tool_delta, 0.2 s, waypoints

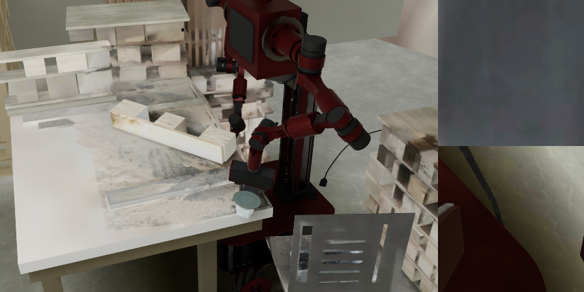R -70 1560 2211, -61 63 -49, -79 -44 42, 55. L 113 1236 1613, -5 95 30, 97 12 -23, 59. Camera 1270, 0 54 84, 100 0 0

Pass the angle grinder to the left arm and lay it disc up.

R501503502500501500499 L497498499496500501459
